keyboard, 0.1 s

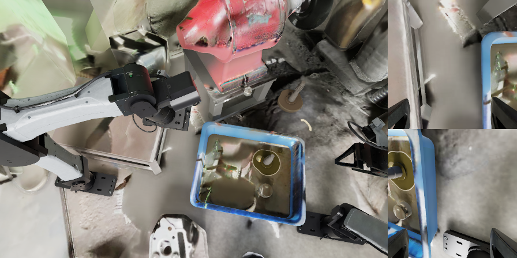R 441 648 177, -43 90 10, 89 44 -13, 70. L -58 583 287, 16 94 29, 98 -11 -19, 71. Camera 806, 0 91 40, 100 0 0

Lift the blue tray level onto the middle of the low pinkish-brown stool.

R> a2 f2 s1 j1 x1 L> d3 f3 s6 x2
